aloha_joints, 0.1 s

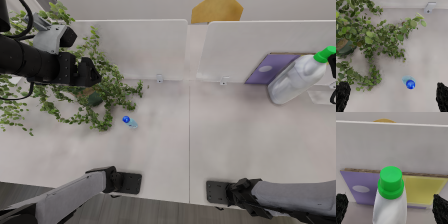R joints -50 100 84 -14 -50 -24, 409 -510 274, 95 7 -32, 7 -100 0, 93. L joints 12 76 98 -83 7 11, 276 271 303, 48 -2 -88, -2 -100 1, 94. Camera 65 -3 549, 43 8 -90, 8 -100 -5
[0.212, 1.330, 1.710, -1.453, 0.120, 0.193, 1.00, -0.869, 1.753, 1.473, -0.239, -0.878, -0.416, 0.99]

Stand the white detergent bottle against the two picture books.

[0.212, 1.330, 1.710, -1.453, 0.120, 0.193, 1.00, -0.881, 1.714, 1.489, -0.317, -0.879, -0.417, 1.00]
